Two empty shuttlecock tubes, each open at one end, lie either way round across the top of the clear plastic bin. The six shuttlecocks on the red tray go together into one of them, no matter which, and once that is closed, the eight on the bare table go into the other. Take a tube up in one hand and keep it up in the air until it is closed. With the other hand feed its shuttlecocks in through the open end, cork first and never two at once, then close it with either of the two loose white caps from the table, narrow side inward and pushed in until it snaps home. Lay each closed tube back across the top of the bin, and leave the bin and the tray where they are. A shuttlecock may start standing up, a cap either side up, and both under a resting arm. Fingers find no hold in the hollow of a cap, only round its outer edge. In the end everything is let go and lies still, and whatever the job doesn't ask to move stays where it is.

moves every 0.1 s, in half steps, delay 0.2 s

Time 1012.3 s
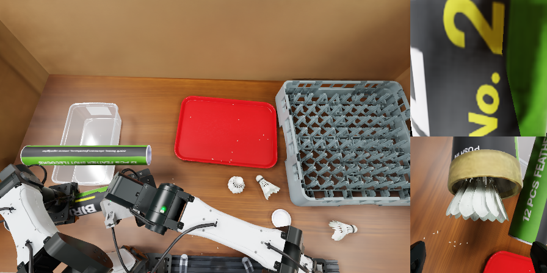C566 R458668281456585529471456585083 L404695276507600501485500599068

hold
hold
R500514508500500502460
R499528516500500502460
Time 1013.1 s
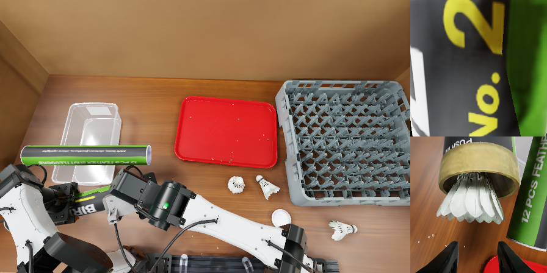C566 R457672284453584529472455585015 L404695276507600501485500599068

R431534490
R411544489
R429550482
R455542482
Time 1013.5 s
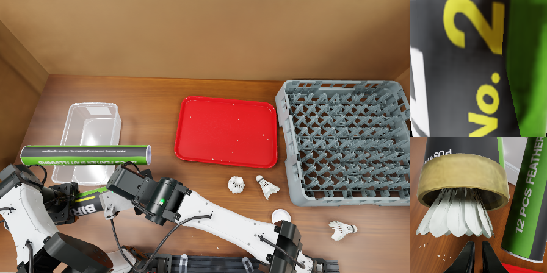C566 R450673285451582529473454584008 L404695276507600501485500599068

R477526489
R509492489500502502500
R535472484498500504500
R563456485496498506500
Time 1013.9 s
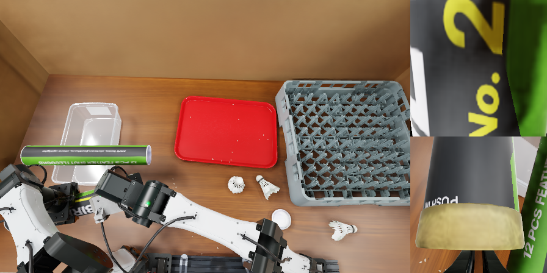C566 R446676284452583528471455585008 L404695276507600501485500599068

R571430488497494514500
R550444497499496514500
R522474499498496508500
R500508494
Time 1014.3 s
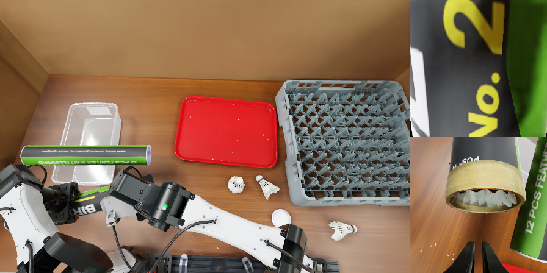C566 R457667282447581527473454585008 L404695276507600501485500599068

R496526492498496496500
R496524496
R496520496
R496514496
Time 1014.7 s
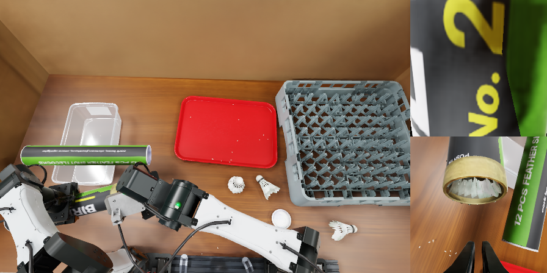C566 R458666282446580526473454585008 L404695276507600501485500599068

R496512496
R498512498
R498510498
R498506500
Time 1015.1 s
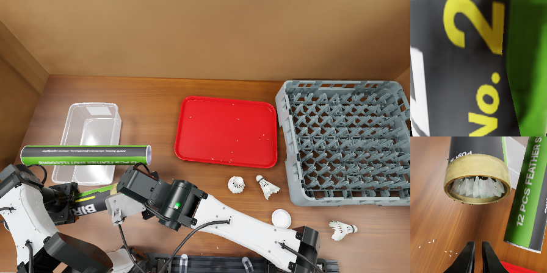C566 R458667282446580526472454585008 L404695276507600501485500599068

R498506500
R498506500
R498506500
R498506502
R498506502
R498504500
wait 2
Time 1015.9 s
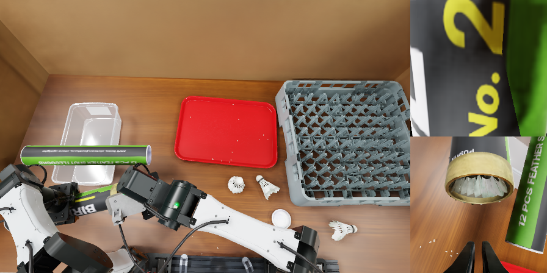C566 R458668282447581525472455585008 L404695276507600501485500599068

hold
R530500500494506498540
R560504499488510499540
R580502496486514499540
